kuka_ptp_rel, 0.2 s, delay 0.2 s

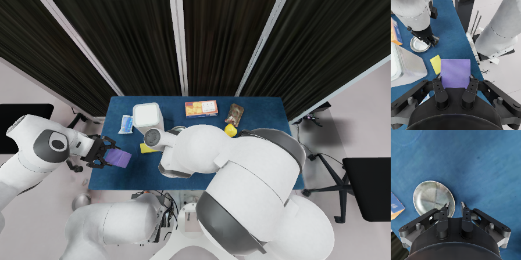R joints 52 26 0 -132 -28 157 150, 335 155 26, 17 -9 -98, -87 45 -19, 29. L joints 6 -32 40 -162 5 117 94, 223 391 188, -8 -41 -91, -97 23 -2, 60. Camera 118 15 875, 36 1 -93, 7 -100 1

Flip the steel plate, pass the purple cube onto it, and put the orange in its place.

R: PTP_REL {A1 0.02, A2 -0.09, A3 -0.10, A4 -0.09, A5 -0.03, A6 0.12, A7 -0.09}
R: GRIP(0.4)
L: GRIP(44.7)
